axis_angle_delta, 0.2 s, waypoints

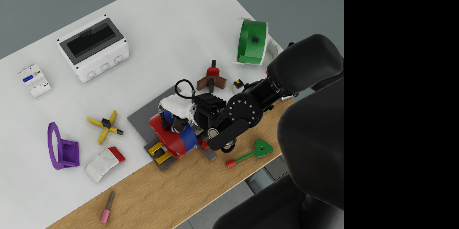R 400 32 180, -8 73 -68, 99 14 3, 14, tips -110 118 150, -123 159 165, -106 114 121, -122 112 104, -143 110 95. L 259 358 70, 6 -80 -60, 100 7 1, 26, tips 48 113 187, 51 175 197, 52 125 145, 71 130 131, 93 133 126. Camera 27 244 1173, 36 -22 -91, -52 -85 0

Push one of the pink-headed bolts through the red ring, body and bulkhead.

right position: 0.0 0.0 0.0; rotation: 0.45 -0.33 -0.83 0.1; gripper: 0.0; thumb: 0.0 -0.1 0.0
left position: -1.6 2.3 -1.5; rotation: 0.78 0.57 -0.26 4.3; gripper: 3.2; thumb: 0.0 0.1 0.0; index: 0.0 -0.1 0.0
